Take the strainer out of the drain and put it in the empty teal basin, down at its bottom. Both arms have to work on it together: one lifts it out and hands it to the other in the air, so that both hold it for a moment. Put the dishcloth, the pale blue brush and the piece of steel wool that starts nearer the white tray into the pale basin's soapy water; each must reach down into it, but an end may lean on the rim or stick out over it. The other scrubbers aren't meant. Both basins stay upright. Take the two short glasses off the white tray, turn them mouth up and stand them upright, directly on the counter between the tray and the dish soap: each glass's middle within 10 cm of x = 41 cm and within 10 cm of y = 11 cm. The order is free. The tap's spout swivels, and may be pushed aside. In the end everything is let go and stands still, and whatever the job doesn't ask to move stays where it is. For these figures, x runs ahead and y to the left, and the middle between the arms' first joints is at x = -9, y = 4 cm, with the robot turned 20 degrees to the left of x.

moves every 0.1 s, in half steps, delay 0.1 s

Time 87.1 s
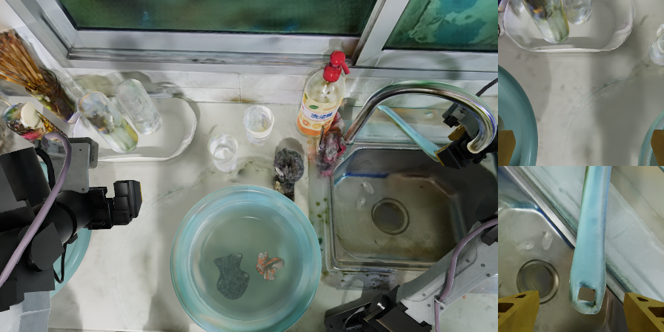C569 R622680330466590526569506572060 L439631286497582557600502503093

R486540521492508493500
R503544503493510495500
R511544498495508496500
R510540495497506497500
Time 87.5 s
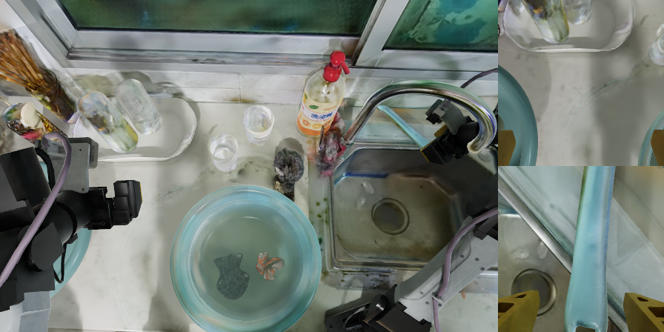C569 R618687334468592524570506571060 L439631286497582557600502503093

R510536497
R510520497
R510512497
R506510494
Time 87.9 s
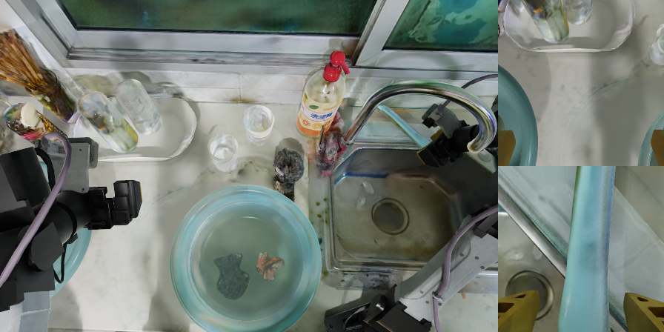C569 R618691334469592525571505570060 L439631286497582557600502503093

R506510494
R506510494496504499495
R506510494496504499495
R506510494494502498490
R505510491494502500490
